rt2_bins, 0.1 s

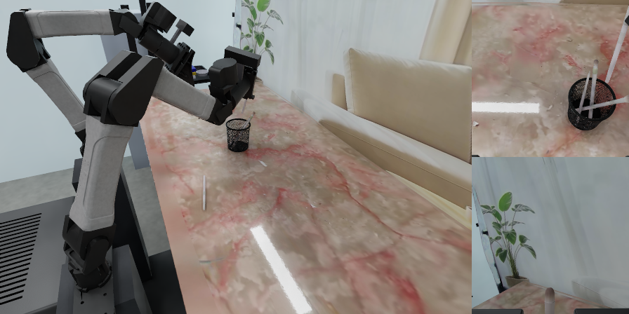R 510 118 249, 72 68 16, 70 -69 -19, 5. L 340 219 232, 76 0 -65, -1 -100 -1, 31. Camera 142 -631 530, 32 76 -56, 92 -39 0

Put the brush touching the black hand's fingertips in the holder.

0 128 128 128 128 128 128 255 128 128 128 128 128 128 149
